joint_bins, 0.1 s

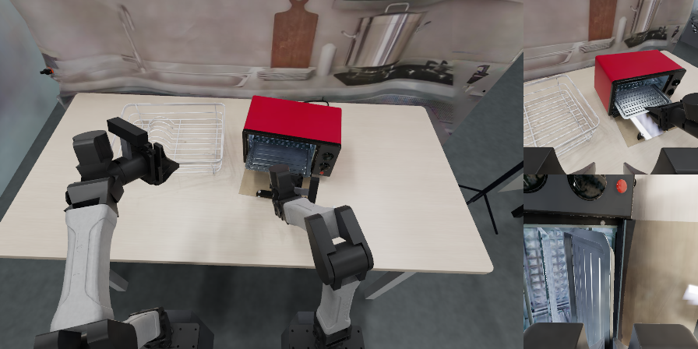R joints 19 108 57 17 27 104, 496 -90 85, 85 -18 -49, -49 6 -87, 8. L joints 13 73 76 -33 44 16, 356 193 301, 76 -54 -36, -54 -84 10, 30. Camera -80 -25 892, 57 -2 -82, 1 -100 3

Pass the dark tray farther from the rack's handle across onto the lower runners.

125 136 139 125 126 126 0 128 128 128 128 128 128 103
